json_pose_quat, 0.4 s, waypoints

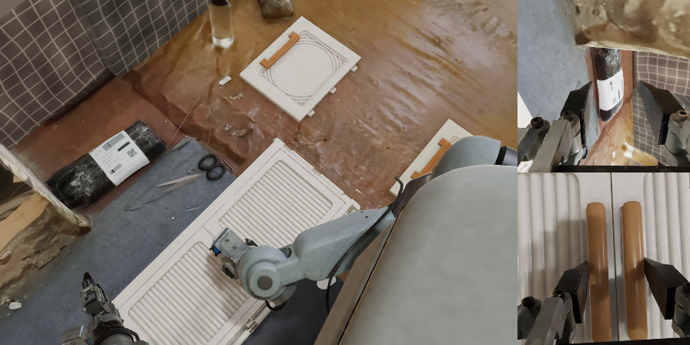R 308 -123 87, 36 -15 -92, -22 -97 7, 46. L 508 93 231, 76 -36 -55, 50 -24 84, 39. Camera 137 52 1204, 19 -32 -93, -87 -50 0
{"right": {"position": [0.308, -0.123, 0.087], "rotation": [0.056, 0.975, -0.102, 0.191], "gripper": 0.046}, "left": {"position": [0.508, 0.093, 0.231], "rotation": [0.401, 0.744, 0.470, 0.254], "gripper": 0.039}}

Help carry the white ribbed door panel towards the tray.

{"right": {"position": [0.307, -0.121, 0.082], "rotation": [0.056, 0.975, -0.102, 0.190], "gripper": 0.002}, "left": {"position": [0.509, 0.091, 0.232], "rotation": [0.402, 0.743, 0.470, 0.254], "gripper": 0.040}}
